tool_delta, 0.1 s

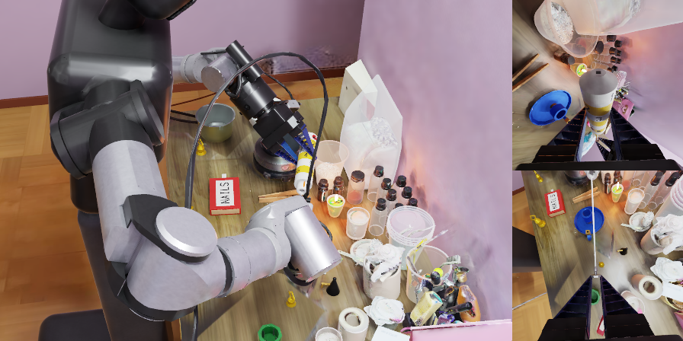R 67 957 763, -2 85 53, 98 11 -14, 17. L 119 941 1069, 68 60 -42, 61 -78 -14, 40. Camera 1110, 0 67 74, 100 0 0

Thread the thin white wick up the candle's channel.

R512503507500501500483 L500500500500500500460
